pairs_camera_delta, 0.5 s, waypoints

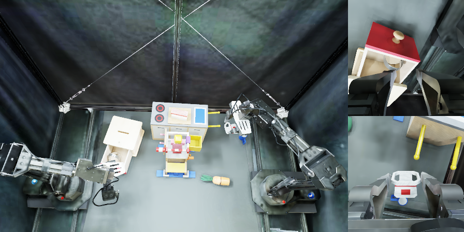R 248 48 1151, -25 41 88, -21 -91 36, 47. L -293 216 1106, -22 7 97, -96 17 -23, 29. Camera 1245, 2 -44 -90

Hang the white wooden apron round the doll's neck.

R: position x=+2 y=-5 z=-9 rotation rx=+6.1 ry=-0.2 rz=-22.6 grip=-45 | L: position x=+3 y=-23 z=+7 rotation rx=-3.9 ry=-1.5 rz=-22.9 grip=-1
